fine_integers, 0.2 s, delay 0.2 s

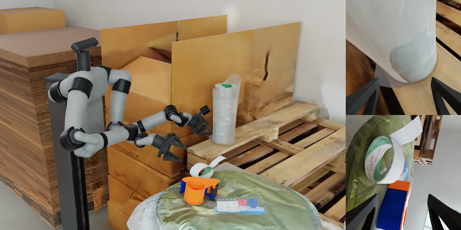R 502 -103 125, 94 -3 -33, 34 5 94, 60. L 504 319 81, 64 59 -49, 54 -80 -26, 64. Camera 1008 -1587 874, -32 88 -34, 94 35 0
50197,-10335,12514,14223,14637,9696,5960,50429,31946,8067,-22922,-5107,-11881,6423

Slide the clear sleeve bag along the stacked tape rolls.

52028,-9751,11421,14264,14603,9738,5180,51338,32009,6709,-22801,-5468,-11705,6380
